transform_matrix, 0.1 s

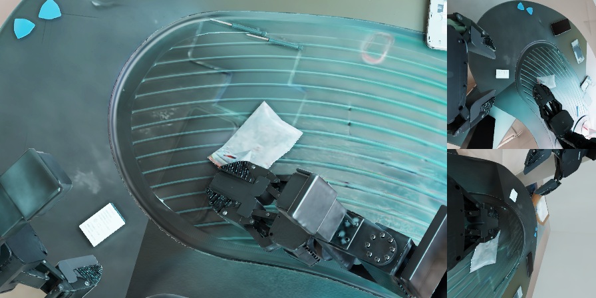R 314 18 27, 45 72 -52, 85 -53 1, 0. L 255 192 72, 25 -33 -91, -79 -61 1, 82. Camera 147 3 838, 26 2 -97, -1 -100 -2
right matrix: 0.269 0.851 0.452 0.314 0.446 -0.526 0.724 0.018 0.854 0.007 -0.521 0.027; gripper: 0.000
left matrix: 0.557 -0.792 0.249 0.255 -0.718 -0.610 -0.335 0.192 0.417 0.008 -0.909 0.072; gripper: 0.082

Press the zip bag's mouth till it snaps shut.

right matrix: 0.270 0.851 0.451 0.313 0.451 -0.526 0.722 0.018 0.851 0.008 -0.525 0.025
left matrix: 0.554 -0.793 0.253 0.256 -0.719 -0.609 -0.334 0.193 0.419 0.003 -0.908 0.082
